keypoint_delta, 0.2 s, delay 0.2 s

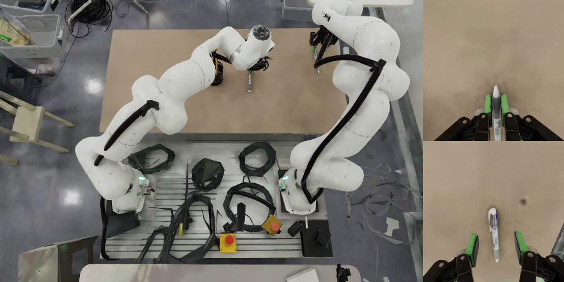R 534 1103 848, 0 98 -18, 100 0 1, 48. L 185 1119 739, 2 98 17, 100 0 -10, 10. Camera 1150, -1 95 31, 100 1 0

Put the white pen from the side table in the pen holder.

R500500500 L467421470485480567504479562
